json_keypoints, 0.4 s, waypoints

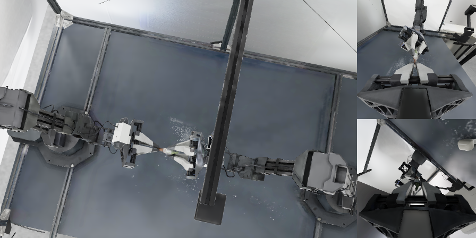R 11 100 127, -1 99 -14, -79 -9 -60, 20. L 12 152 125, 2 -96 -28, -99 -5 11, 4. Camera -135 39 1444, 19 4 -98, 21 -98 0
{"right": {"points": [12.7, -18.7, 143.3, 26.9, 102.0, 138.8, -4.8, 98.3, 114.7]}, "left": {"points": [10.1, 266.8, 158.3, -0.1, 151.1, 126.0, 24.2, 152.2, 123.4]}}

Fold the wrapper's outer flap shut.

{"right": {"points": [14.8, -18.7, 138.7, 26.4, 101.8, 132.3, -0.7, 98.4, 111.4]}, "left": {"points": [9.8, 266.6, 158.8, 1.3, 151.0, 126.3, 21.2, 151.9, 124.0]}}
